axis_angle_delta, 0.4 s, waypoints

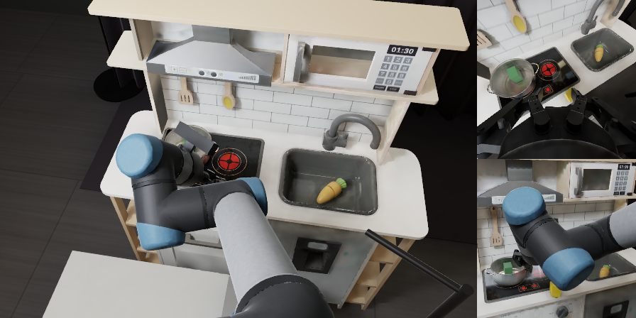R 342 160 87, 51 -28 -82, -49 -87 -1, 62. Camera -202 2 856, 61 10 -78, 17 -99 0

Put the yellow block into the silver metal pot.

position: -3.6 -2.2 -0.3; rotation: 0.05 0.19 -0.98 7.6
